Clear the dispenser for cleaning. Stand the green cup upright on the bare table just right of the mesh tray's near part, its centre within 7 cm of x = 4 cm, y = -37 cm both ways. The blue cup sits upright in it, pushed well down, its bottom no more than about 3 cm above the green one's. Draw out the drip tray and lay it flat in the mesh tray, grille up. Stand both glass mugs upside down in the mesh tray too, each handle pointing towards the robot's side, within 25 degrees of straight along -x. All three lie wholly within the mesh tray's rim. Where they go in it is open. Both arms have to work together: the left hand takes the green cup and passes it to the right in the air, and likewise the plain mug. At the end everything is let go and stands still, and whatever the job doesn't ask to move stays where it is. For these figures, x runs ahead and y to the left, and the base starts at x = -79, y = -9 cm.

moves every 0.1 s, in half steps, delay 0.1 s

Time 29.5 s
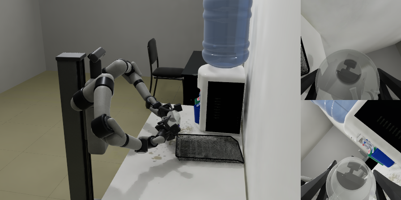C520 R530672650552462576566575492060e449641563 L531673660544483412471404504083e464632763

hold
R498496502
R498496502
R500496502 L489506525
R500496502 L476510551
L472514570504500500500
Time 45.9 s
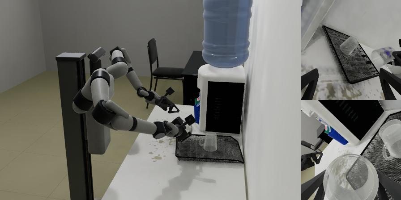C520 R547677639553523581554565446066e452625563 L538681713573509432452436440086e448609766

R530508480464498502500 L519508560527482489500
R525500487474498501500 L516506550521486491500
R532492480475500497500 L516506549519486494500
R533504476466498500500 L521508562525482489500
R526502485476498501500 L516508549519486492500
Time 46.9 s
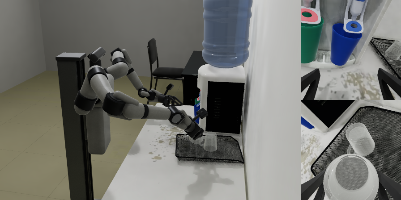C520 R559680631549559563554536424066e462618570 L548684739589517459465471411082e449612766

R530500480474498501500 L531518545519486492500
R528498483474498501500 L531522539517486492500
R530504478468498502500 L538522546521486490500
R530498482474500499500 L533520544519486492500
R536506484472498499500 L526518533515488494500
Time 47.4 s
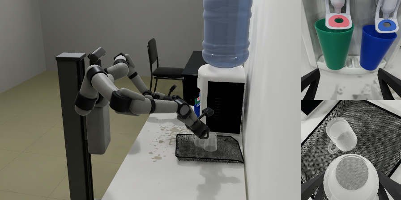C520 R566682626547574548555518418066e468617575 L557689752595516474475491404082e454620767

R544520479462498500500 L528516529513490494500
R538532496474498499500 L516510518508494497500
R524534517490498499500 L502506504
R516538514
R515534506496500500500
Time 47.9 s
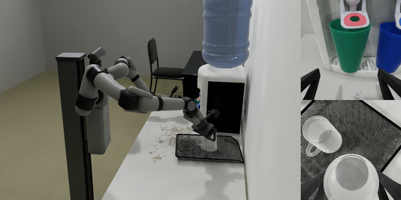C520 R574687626546582534556503417066e476618583 L561691756597514481480499402082e456625767

R512528501
R510520501
R510514501
R508514503
R508514501e504518502
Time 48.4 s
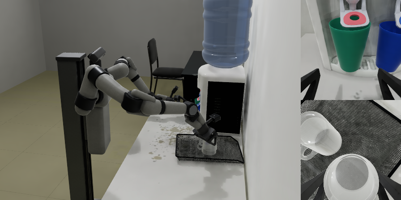C520 R575693627545583533556502417066e479622586 L561691756597514481481499402082e456625767

R508514499e504518502
R506516497
R502512500
R504504496
R503502492
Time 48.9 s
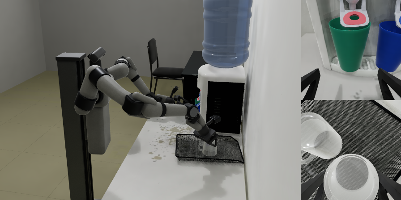C520 R576695629546582534557503418066e480625586 L561691756597514481481499402082e457625767

R503502492
R501502494
R503502492
R501500494
hold
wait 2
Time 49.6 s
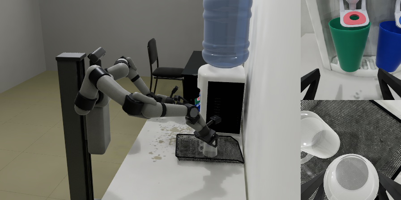C520 R577696628546582533556501417066e480625586 L561691756597514481481499402082e457626767

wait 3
R500504500 L524506495
R500508500 L545516489
R500512500 L560520481
R500512502 L564526477
R502506504 L544518483
R500506504 L544510481
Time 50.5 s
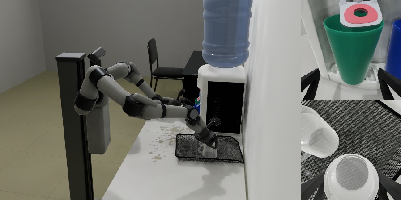C520 R577698627546583532556501417066e480627586 L573696755597514482482500402082e462635765

R500510504 L556508481
R500514502 L550502482
R500514502 L534500478
R500508502500500500520 L517496490500504498495
R500502502500500500520 L507492495500502498495
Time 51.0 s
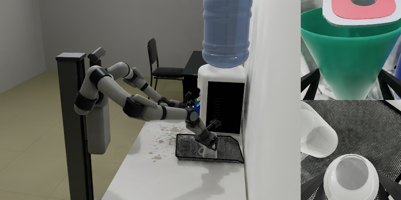C520 R577701627546583532556501417068e481628587 L582700752597515482482499402081e467642762

R498502502500500500513 L502494496500502500490
L502494498500502500490
L502492496500502498490
L502492496500502500490
L502494498500502500490
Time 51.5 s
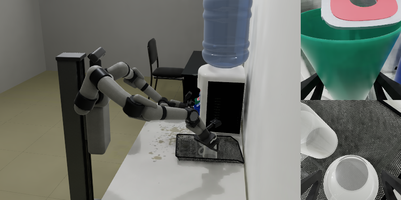C520 R577701628547582532556501417084e481628587 L583700752597515482481499402066e467642761

L502492498500502500495
L502494498500500500495
R489476493 L482492504501500508495
R476456485 L461488509502500516505
R467440478500498498500 L459486515504498522500
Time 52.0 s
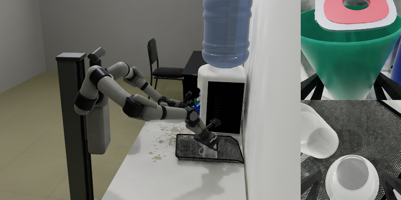C520 R576699628547582533556501417084e479627586 L581699751596518479479499402066e466639762

R461438474500498498500 L468488522507496525500
R459446474502498500500 L474488515507498523500
R450452488506492495500 L467496514503498510500
R441456499509486493500 L459508515500496498500
R438462507511484495500 L453520513
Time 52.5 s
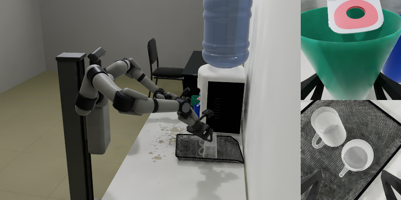C520 R566685625548579537561500421084e469618576 L573696753593532480479500402066e461627765

R442460505511484493500e443480460 L441518515497498492500
R439458509511482491500e439480463 L435500515496500482500
R443466509511482491500 L431502514498500482500
R444470504509484491505 L441502481499510490500
R440472507509484493505 L456492449497518494500
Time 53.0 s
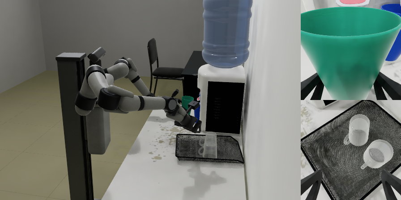C520 R551675629547570553573503431085e455612568 L558699755595522479479500402066e457626766

R441468511509482493500 L463480436497522494500
R466476502505490493500 L477484460498514496500
R464480506505490493500 L480488462498512498500
R452480520507484493500 L476486444500518498500
R440478525509482493500 L472482427498524498500
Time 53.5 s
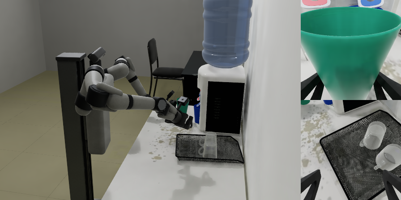C520 R540669632544563564581503441088e445608564 L551697743592519465465499406066e455624767

R461482512505488493500 L480484452498516498500
R464490520506490495500 L481484454500516498500
R460492535507488493500 L475482442500520498500
R449496544509484493500 L472480429498524498500
R465498526506490495500 L480486452498516498500
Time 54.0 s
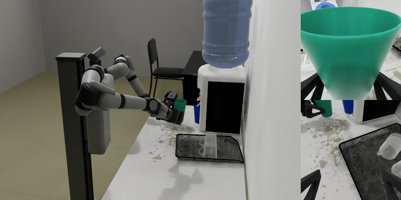C520 R529665640541554573587501451088e438606563 L546693727584516449448499414066e454622767

R476504515502494500500 L481490454500514498500
R480500518502494498500 L477490440500518500500
R476500523504492498500 L475488424498522500500
R482502516504494500500 L484490449498516498500
R491504505 L486494447498516500500
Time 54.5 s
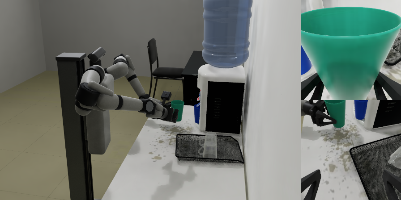C520 R523664645537551578590500457088e436606563 L541690714576515437436500423066e454621767

R496502500 L482496432498518500500
R496500500 L479492418498522500500
R496500500 L485494443498514500500
L488496445498514500500
L486500433500518500500
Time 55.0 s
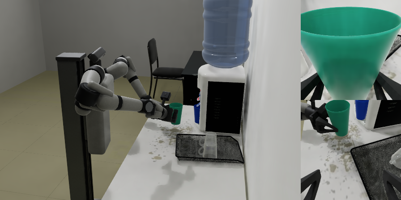C520 R523665645537550578590500457088e436606563 L538690700566515427426500433066e456624766

L483496417498522500500
Re501486508 L487494441498516500500e506522503
Re501486508 L489494443498514500500e506524501
R508490499 L481504436498516502500
R506490499 L475512426500520504500
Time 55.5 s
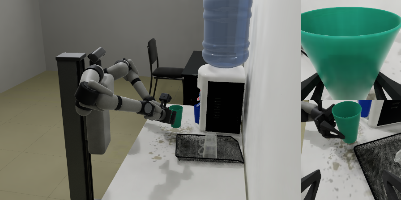C520 R521666646536551578591501458088e436605564 L536689684555514418417501444066e459629766

L485496439498516502500
L487494443498514500500
L487494441498516500500
R502496500 L487494439498516500500
L491494453498512500500
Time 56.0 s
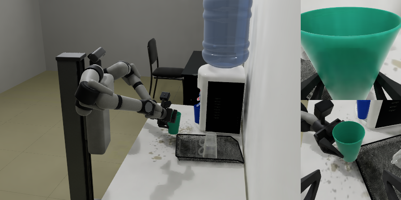C520 R522665645536551578591500458088e436605564 L532691669543516411410498456066e462635764

L494494462498510498500
L494496468500508498500
L495496474500508500500
L498496480
Re501488506 L500498484500504500500
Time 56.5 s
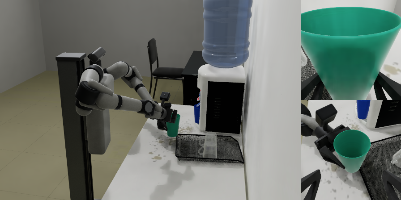C520 R522665645536551578591500458088e436605564 L530690661536515408407498464066e465639762

Re501488506 L498500486
R502494502 L498500486500504500500
R500494502 L498500484
L499498490
hold
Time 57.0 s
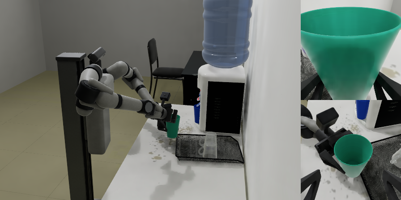C520 R522665645537550578591500457088e436604565 L529690657533514407406498466066e466641761

hold
hold
R500496502
hold
hold
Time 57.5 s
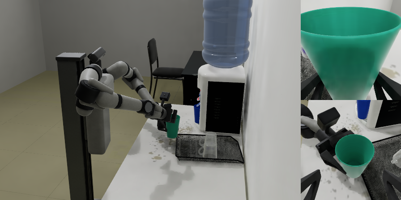C520 R522665646536551578591500458088e437604565 L529690657533514407406498467066e466641761

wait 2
R516508520496500500500
R533518543492500501500
R533528559
R531530561
R517528538
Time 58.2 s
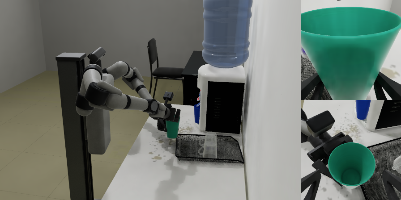C520 R527669654536553577591499458088e446607566 L529690656533514407406498467066e467641761

R511520525
R514512518
R511506511498502500495
R502504504498500500495
R504500498500502500490
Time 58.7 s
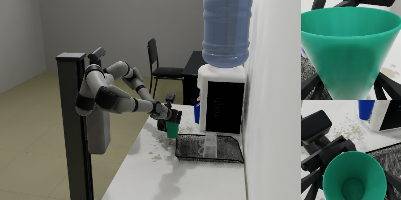C520 R529673660535553577591500459085e454611568 L529690657533515407406498467066e467641761

R502500498500502500490
R500500498500500500490
R502500498500500500490
R500500500500500500495
R500498500500500500495
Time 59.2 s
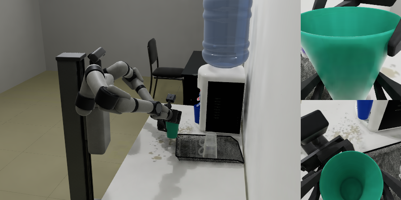C520 R530673659535553577591500458077e454612568 L529690657533515407406498467066e467641761

R500498498498500500495
R500498500498500500505
L500498500500502500526
L500498500500502500526
R502496498 L500498500500500500516
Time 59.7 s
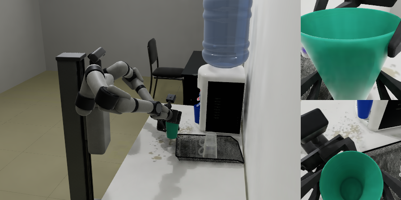C520 R530674659535554577591500458077e454612568 L529690657533515407406499467081e467641761

R502496500
hold
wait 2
L491496527
L482492554
R498498484502504498500 L483492575
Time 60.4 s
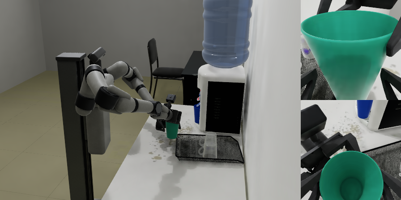C520 R530674659535554577591500458077e453611568 L529689659533514407406499467090e466639762

R498498468502506498500 L482490573500496502500
R499496458500508500500 L484490572500494500500
R495500474 L485496544
R492498465502504500500 L501500546500488502500
R492498445504508500500 L513498557498480502500
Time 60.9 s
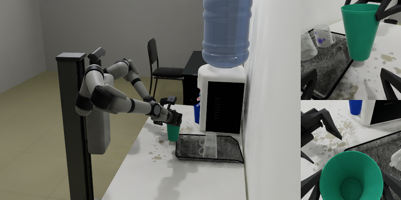C520 R530673652540553575588500453077e448610566 L527688676537515408407500463090e459628766

R491500426500512500500 L517504575502474502500
R493500424500512500500 L520504572502474502495
R491498426502512498500e448490488 L525506574500472502495
R492498430502512498500 L524506572500472500500
R490502429502512500500 L522508572502474502500
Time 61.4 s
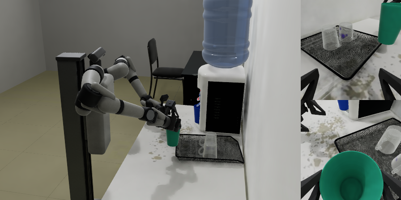C520 R529674634548552571583500444077e437607564 L532687691555514418417499444085e455623767

R492500428500510500500 L522508572502472502500
R494498428500512500500 L524504572500472500500
R494504428500512500500 L524508570500472502495
R494508428502510500500 L527508573500472502495
R492512434502510500500 L524504568500474500500
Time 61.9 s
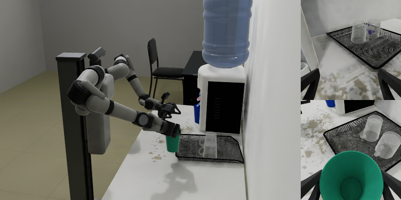C520 R528673618555551566577499436077e428604563 L539689708573514433432499426081e454621767

R492526451502506502500 L530506565502472500500
R494536464502502502500 L536504566502470500500
R495540472 L535502558500474500500
R494534487 L536504546500478500500
R497524494 L534504534500480500500
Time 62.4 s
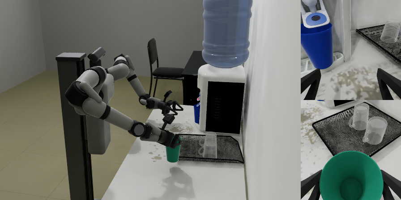C520 R527680606559550564574500432077e427605563 L547690725587514452451500413080e454622767

R498520496 L530504531500482500500
R495516495 L523504526500486502500
R496514496 L521502522500488502500
R496508500 L516500516500490500500
R496504504 L514502515500492500500
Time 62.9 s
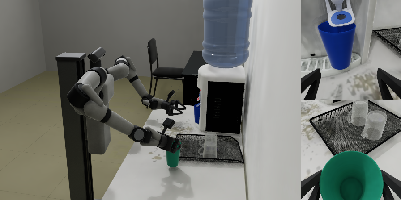C520 R527684604558550564574500432077e428607562 L553691731592514463463499407080e455624767

R498500504 L514502513500492500500
L512500513500492500500
L512500513500494500500
L512502515500492502500
L507500509
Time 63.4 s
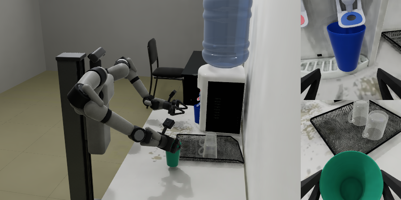C520 R527684604558550564574500433077e429607562 L556692734594514469468499405080e456626767

hold
hold
hold
hold
hold
hold
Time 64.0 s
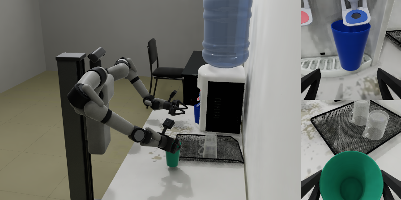C520 R527684604558550564574501433077e429607562 L556692735594515471470499404080e457627767

R500502500 L521506492
R498504500 L542516483
R498506500 L560518475
R500506498 L563520473
L544510479
R502502500 L542506479
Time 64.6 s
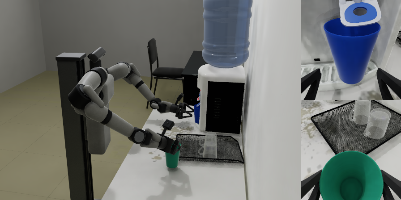C520 R527686605557550565575501434077e429608562 L568696731595515472471499404080e462635765

R502504500 L554506480
R500506500 L550500480
R500506498 L531498476
R502502498498502498514 L513500488502504498495
R504498498498502498514 L506498495502504498495
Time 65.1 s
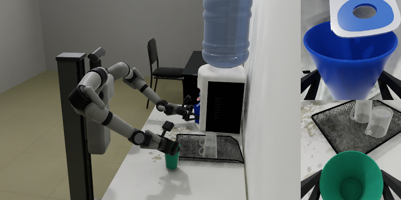C520 R526688605557550565575501434079e430609562 L578698728595515472472498404078e467642762

R502496498500502500510 L502496498502504498490
R502496498 L500496498500502498490
R502496500 L500496498500502500490
R502496498 L500496498502502500490
R502496498 L500496498500502500495
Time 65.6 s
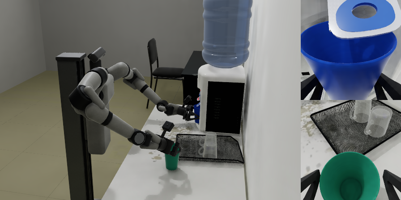C520 R526688605557550565575500434089e430609562 L578698728595515471471499404066e467642762

L500496500500500500495
R486480483 L478492505502500504495
R472464469 L457488509503500510505
R462450464 L451490516504498516500
R461438474500498498500 L458494521504498518500
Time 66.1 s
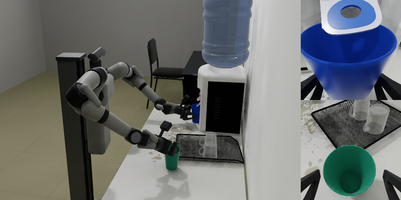C520 R523685600557552564574500433089e426606563 L573698727593519470469498405066e465638763

R462442484502494498500 L466494516504498514500
R478456515502492500500 L461500513502498504500
R488468552500488500500 L455506511500498498500
R491470580502484500500 L451510512499498494500
R495474575502484500500 L440508505497502492500
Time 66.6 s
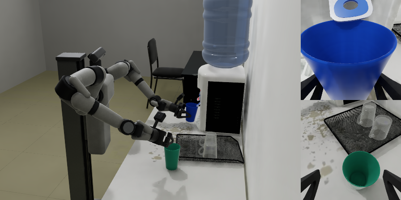C520 R516674604554550568578500438089e416600565 L563697730593524470470499405066e460630766

R496478571500486500500 L435498498497506490500
R499478573498486500500 L435492496497508490500
R503478576498486498500 L449486474499514494500
R509482573500486498500 L460484448500522498500
R511482573500486498500 L468478433498526498500
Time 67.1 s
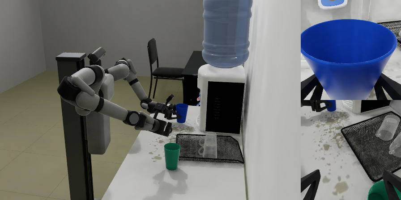C520 R515670622545550574585502447089e420601565 L549698726591518462461499408066e456627767

R517482575500488500500 L470474433498526498500
R519484576500490500500 L470476433500526498500
R523484574500490500500 L470478435500526498500
R515488559502492500500 L472482433500526498500
R513490543502494498500 L474484431500526500500
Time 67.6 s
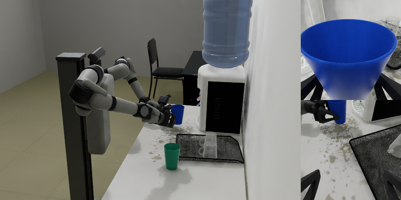C520 R520668639538551577589501455089e430604564 L542693709580515442441499419066e455625767

R510494533 L474484429498528500500
R507494521 L483486454498518498500
R503494510 L486492449498516500500
R502496502 L484492433500520500500
R502496500 L480488418498526498500
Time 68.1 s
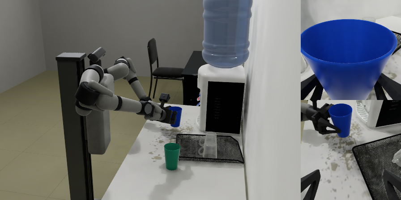C520 R521667646537550578591500458089e436605564 L537691696568516428428499431066e456626767

R502496500 L487490443498518500500
R502496500 L490492445498516500500
R500496500 L490490431498520498500
L486490417498524498500
L489490441498518500500
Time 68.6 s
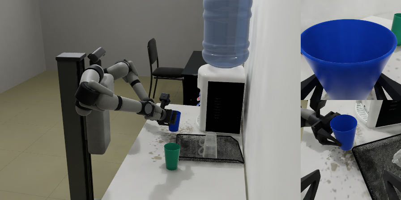C520 R521667646537550578591500458089e436605564 L534691680554516418417499445066e459631765

L490490445498516500500
L491492441500518500500
L489490439498518498500
Re503488506 L493492453498514498500e509528495
Re503488506 L494496462500510500500e507524495
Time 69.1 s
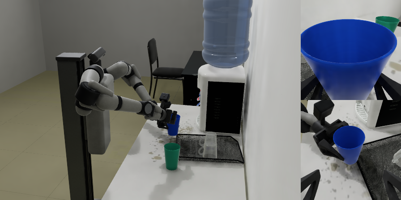C520 R521667646537551578590500457089e436605564 L532690667542515410410499457066e463636764

R502494500 L490498469498508500500
R502494502 L487498471498510502500
L491498477500508502500
L494498481
L494498481500504500500
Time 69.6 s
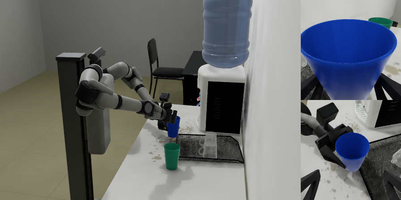C520 R522666645537551578590499457089e436604564 L531690660536515408407499463066e465640762

L496496482500506500500
L498496482
L499496490
L500498496
hold
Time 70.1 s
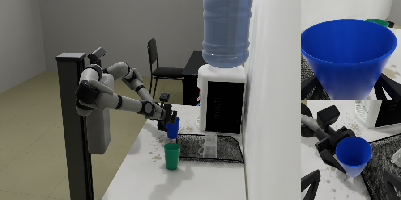C520 R522666645537551578590500457089e437604565 L530690657533514407406498466066e466642762

hold
R515508522498498500500
R529520545494498499500
R531530561
R528532563
R517528542
